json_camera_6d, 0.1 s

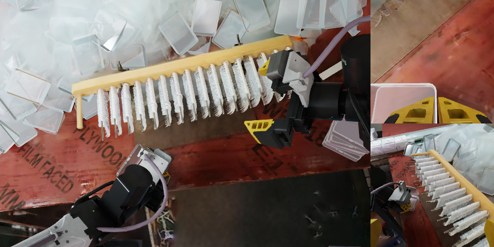R 123 -43 672, -84 -8 54, 29 -90 33, 94. L -57 116 944, 44 -32 84, 83 50 -25, 2. Camera 933, -12 -33 -94
{"right": {"position": [0.123, -0.043, 0.672], "rotation": [-0.458, -0.433, -0.776, 0.295, -0.898, 0.327], "gripper": 0.094}, "left": {"position": [-0.057, 0.116, 0.944], "rotation": [0.338, -0.806, -0.485, 0.831, 0.497, -0.248], "gripper": 0.002}}

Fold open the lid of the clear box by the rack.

{"right": {"position": [0.123, -0.043, 0.672], "rotation": [-0.458, -0.433, -0.776, 0.294, -0.898, 0.327], "gripper": 0.094}, "left": {"position": [-0.049, 0.127, 0.916], "rotation": [0.346, -0.805, -0.481, 0.809, 0.516, -0.283], "gripper": 0.000}}
